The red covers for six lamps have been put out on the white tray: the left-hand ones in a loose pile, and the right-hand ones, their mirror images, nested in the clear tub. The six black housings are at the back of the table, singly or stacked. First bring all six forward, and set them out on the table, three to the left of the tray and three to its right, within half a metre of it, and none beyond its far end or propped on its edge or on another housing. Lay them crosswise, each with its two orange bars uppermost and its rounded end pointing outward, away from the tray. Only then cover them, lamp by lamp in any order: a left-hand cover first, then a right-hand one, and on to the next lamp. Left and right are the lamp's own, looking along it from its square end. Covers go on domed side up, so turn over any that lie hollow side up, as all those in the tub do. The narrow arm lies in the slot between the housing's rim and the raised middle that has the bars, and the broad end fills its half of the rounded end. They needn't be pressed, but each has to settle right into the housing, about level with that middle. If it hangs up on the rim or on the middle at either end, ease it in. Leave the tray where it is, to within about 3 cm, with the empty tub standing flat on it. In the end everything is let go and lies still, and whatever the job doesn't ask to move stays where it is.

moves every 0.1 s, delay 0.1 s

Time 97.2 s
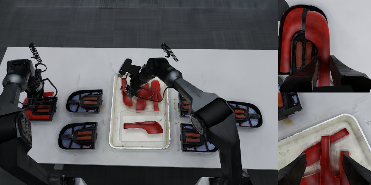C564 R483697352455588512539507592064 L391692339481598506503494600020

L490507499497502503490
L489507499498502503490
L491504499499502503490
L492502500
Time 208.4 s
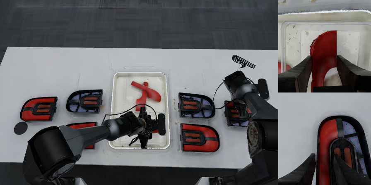C564 R605696329548588504494508400031 L505708308527594519496520402044

L498460508
L498464518
L497476520
L497485515
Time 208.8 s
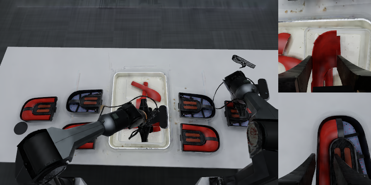C564 R605696329548588504494508400031 L505696313528594520497521402044

L497493510
L498497507
L498499505
L498500504
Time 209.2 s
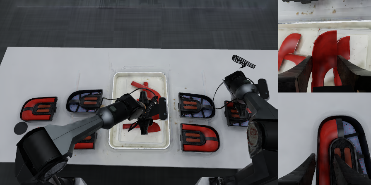C564 R605696329548588504494508400031 L505693318528594520497522403044

L498500505
L499499505
L499500502
L498500499
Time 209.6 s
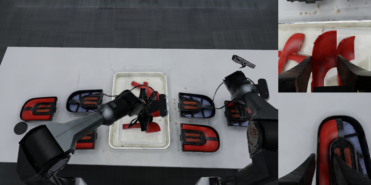C564 R605696329548588504494508400031 L505692321528594520497522402044

L498501497
L498501496
L498501496
L498501496
